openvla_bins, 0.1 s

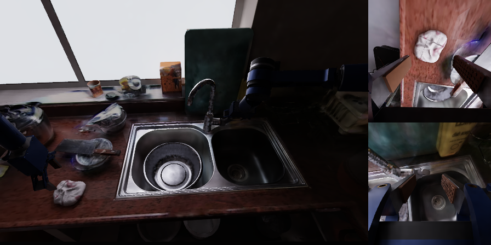R 231 -24 799, 9 16 98, 99 8 -10, 49. L -445 193 608, 0 69 72, -28 -69 67, 74. Base. Camera 670, -1 -73 -68

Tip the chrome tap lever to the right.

128 127 123 128 128 128 167 128 128 128 128 128 128 255 128 128 128
